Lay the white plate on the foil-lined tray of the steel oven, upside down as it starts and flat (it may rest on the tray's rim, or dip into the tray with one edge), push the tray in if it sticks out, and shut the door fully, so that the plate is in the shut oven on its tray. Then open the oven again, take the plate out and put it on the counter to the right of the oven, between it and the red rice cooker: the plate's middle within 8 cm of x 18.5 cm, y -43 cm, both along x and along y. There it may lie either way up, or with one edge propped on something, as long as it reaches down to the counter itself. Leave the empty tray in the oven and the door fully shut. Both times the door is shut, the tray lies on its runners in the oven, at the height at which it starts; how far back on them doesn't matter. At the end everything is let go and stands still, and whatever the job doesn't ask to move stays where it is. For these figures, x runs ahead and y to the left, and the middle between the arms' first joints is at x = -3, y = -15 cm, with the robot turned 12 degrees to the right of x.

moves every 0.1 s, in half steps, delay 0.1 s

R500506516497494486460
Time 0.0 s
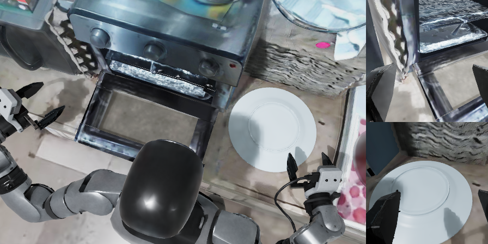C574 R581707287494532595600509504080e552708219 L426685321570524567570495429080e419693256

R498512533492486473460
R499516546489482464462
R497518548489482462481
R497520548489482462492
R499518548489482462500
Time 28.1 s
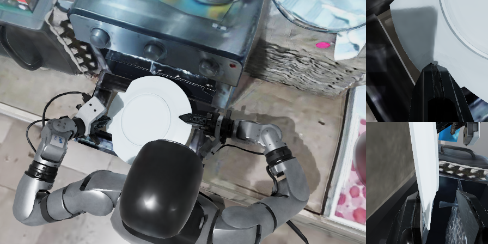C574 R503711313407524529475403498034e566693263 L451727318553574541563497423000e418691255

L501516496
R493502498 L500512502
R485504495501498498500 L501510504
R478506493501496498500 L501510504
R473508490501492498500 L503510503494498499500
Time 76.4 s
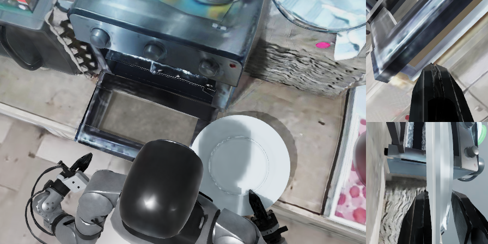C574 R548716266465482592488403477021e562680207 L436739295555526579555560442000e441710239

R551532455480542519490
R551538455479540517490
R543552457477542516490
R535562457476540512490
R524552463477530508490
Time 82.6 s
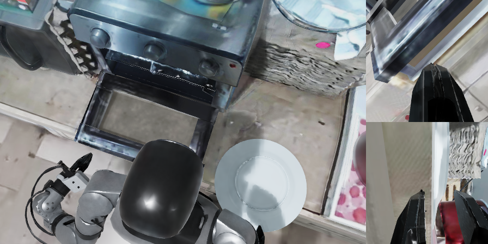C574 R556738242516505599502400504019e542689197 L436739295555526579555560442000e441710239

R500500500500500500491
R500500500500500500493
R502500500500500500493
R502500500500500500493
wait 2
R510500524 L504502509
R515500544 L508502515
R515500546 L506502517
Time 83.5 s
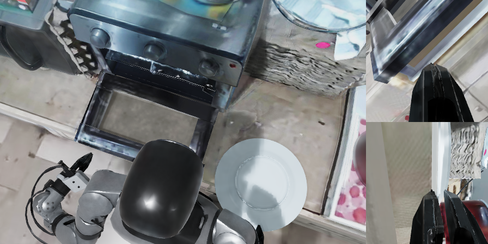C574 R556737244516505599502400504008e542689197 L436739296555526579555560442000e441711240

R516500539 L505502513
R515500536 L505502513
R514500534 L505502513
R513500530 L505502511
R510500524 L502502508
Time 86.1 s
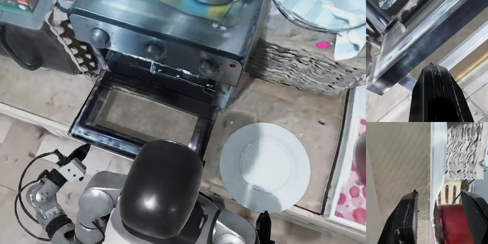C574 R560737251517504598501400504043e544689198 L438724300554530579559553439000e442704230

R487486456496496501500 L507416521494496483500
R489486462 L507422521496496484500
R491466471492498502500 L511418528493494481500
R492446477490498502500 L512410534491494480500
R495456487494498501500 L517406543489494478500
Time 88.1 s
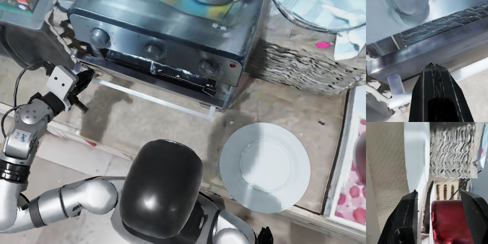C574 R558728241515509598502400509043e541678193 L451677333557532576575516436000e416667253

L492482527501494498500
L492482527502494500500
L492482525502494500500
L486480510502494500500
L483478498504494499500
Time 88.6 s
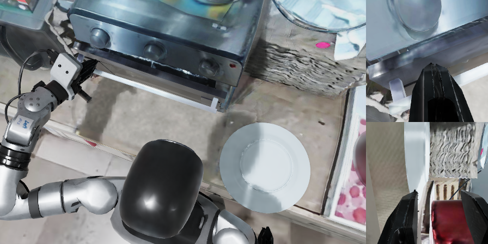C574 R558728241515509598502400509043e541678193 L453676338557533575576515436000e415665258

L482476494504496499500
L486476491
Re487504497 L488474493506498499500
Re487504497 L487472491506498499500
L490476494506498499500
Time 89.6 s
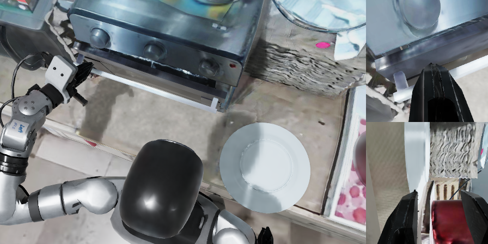C574 R558728241515509598502400509043e539679193 L451674336556534576576515437000e416665256

L492484502
L495490503
L496494501
L498498500
hold
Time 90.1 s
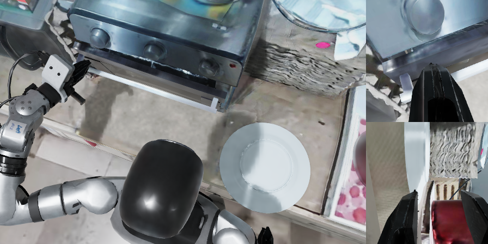C574 R558728241515509598502400509043e539679193 L450672336555532577577516438000e416665255

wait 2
L485482487498502499540
L467464473495504497540
L454452464493504496533
L452450462493504496513
L468466477
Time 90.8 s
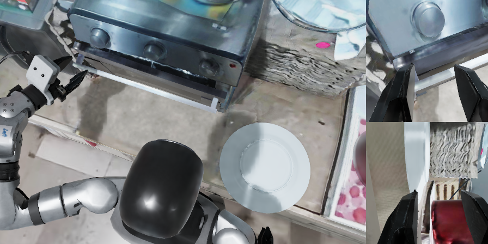C574 R558728241515509598502400509043e539679193 L445666331558532575576512436042e416664253

L484486492
L494498499
L496504501
L496504501
L496506501
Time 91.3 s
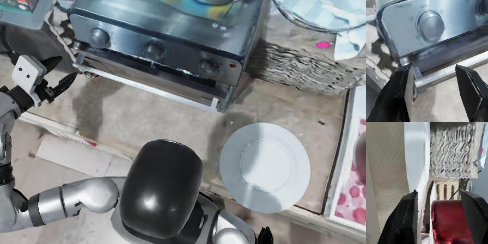C574 R558728241515509598502400509043e539679193 L442662329559532574575511435043e417663252

L496504501
hold
hold
hold
hold
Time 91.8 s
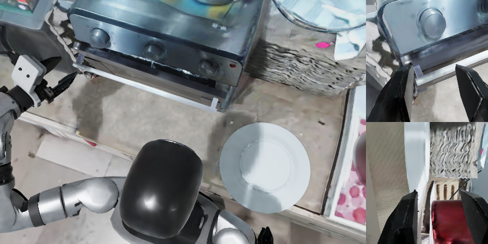C574 R558728241515509598502400509043e539679193 L442662329559533574575511435043e417662252

hold
hold
hold
hold
hold
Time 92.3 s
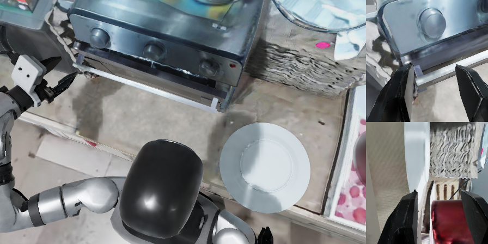C574 R558728241515509598502400509043e539679193 L442662329559533574575511435043e417662252

hold
hold
hold
hold
hold
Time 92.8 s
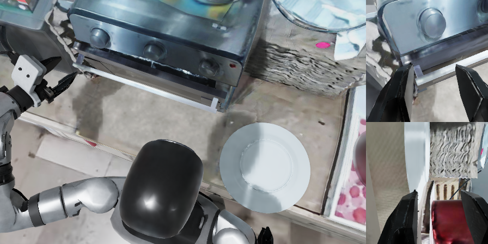C574 R558728241515509598502400509043e539679193 L442662329559533574575511435043e417662252

done
